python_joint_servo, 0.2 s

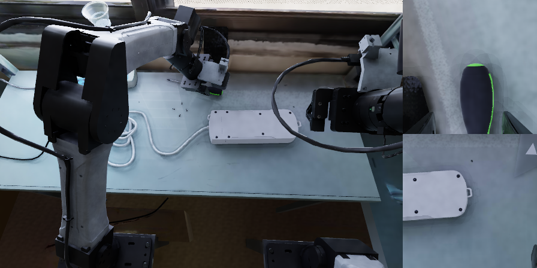R joints 0 64 63 -61 1 1, 264 -234 209, 48 -3 -88, -3 -100 2, 98. L joints -18 133 102 -42 24 90, 462 10 32, 13 -47 -87, -91 29 -29, 49. Camera 55 6 554, 42 4 -91, 4 -100 -2
right.servo_j([-0.004, 1.109, 1.093, -1.057, 0.024, 0.014])
right.gripper.move(0.098)
left.servo_j([-0.308, 2.315, 1.783, -0.740, 0.419, 1.567])
left.gripper.move(0.049)

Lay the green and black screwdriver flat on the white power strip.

right.servo_j([-0.107, 1.134, 1.200, -1.212, -0.056, -0.126])
left.servo_j([-0.318, 2.343, 1.780, -0.737, 0.433, 1.550])
